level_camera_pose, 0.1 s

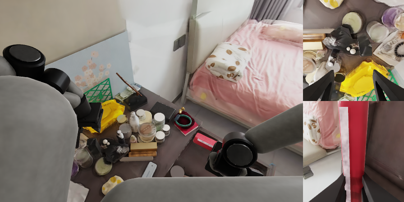R 248 522 243, 40 68 62, -37 73 -57, 18. L -199 407 267, -1 100 0, -100 -1 -2, 54. Base. Camera 625, 0 72 69, 100 1 0
R562631311540568562463573443018 L450602317499600500400499498054 B500500500

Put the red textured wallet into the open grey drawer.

R562631311540568562463573443000 L450602317499600500400499498056 B509503488
